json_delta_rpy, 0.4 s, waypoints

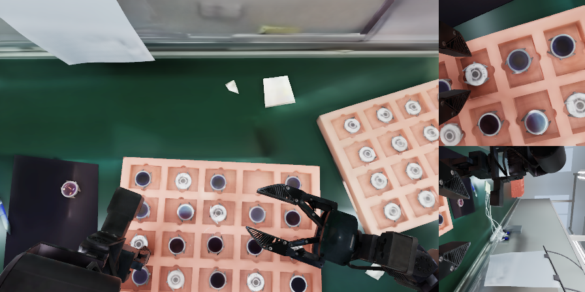R 195 -66 273, 34 94 -9, 94 -34 0, 60. L 121 191 78, 5 0 -100, -35 -94 -2, 48. Camera 179 5 785, 24 -2 -97, -2 -100 2

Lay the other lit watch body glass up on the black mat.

{"right": {"position": {"x": -0.2, "y": 0.0, "z": -0.2}, "rotation": {"roll": 0.1, "pitch": 0.1, "yaw": 0.0}, "grip": 0.59}, "left": {"position": {"x": -74.2, "y": -94.0, "z": -10.3}, "rotation": {"roll": -1.4, "pitch": -0.4, "yaw": 16.3}}}
